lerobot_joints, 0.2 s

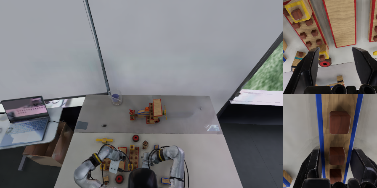R joints -103 -34 116 -18 5 14 48, 234 -40 17, 13 -3 -99, 29 96 1, 31. L joints -82 75 -65 -18 20 -58 -68, 245 133 121, 25 -8 -97, 32 95 0, 43. Camera -67 -1 1086, 65 -1 -76, -3 -100 -2
{"right_j1.pos": -102.5, "right_j2.pos": -34.3, "right_j3.pos": 115.7, "right_j4.pos": -17.6, "right_j5.pos": 4.6, "right_j6.pos": 14.4, "right_j7.pos": 48.4, "right_grip.pos": 38, "left_j1.pos": -81.7, "left_j2.pos": 74.9, "left_j3.pos": -65.2, "left_j4.pos": -17.7, "left_j5.pos": 20.4, "left_j6.pos": -57.6, "left_j7.pos": -67.6, "left_grip.pos": 53}

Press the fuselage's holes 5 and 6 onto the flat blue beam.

{"right_j1.pos": -105.3, "right_j2.pos": -39.4, "right_j3.pos": 113.4, "right_j4.pos": -21.2, "right_j5.pos": 10.5, "right_j6.pos": 19.1, "right_j7.pos": 50.8, "right_grip.pos": 0, "left_j1.pos": -81.7, "left_j2.pos": 74.9, "left_j3.pos": -65.2, "left_j4.pos": -17.7, "left_j5.pos": 20.4, "left_j6.pos": -57.6, "left_j7.pos": -67.6, "left_grip.pos": 53}
